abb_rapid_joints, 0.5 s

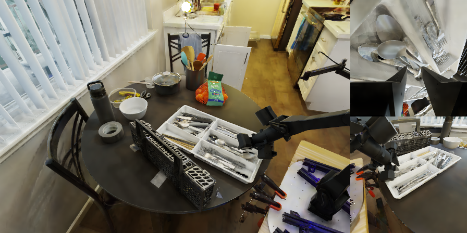R joints -18 86 40 -14 -19 -158, 331 -50 63, 54 16 -82, 44 78 44, 25. Camera 191 550 721, 51 -56 -65, -75 -66 -2
MoveAbsJ [-18.0,86.4,39.6,-13.6,-18.8,-157.8], vmax, fine, tool0;
g_MoveTo 25.2;

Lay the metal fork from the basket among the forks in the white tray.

MoveAbsJ [-18.1,82.9,44.2,-21.7,-18.8,-158.0], vmax, fine, tool0;
g_MoveTo 26.2;
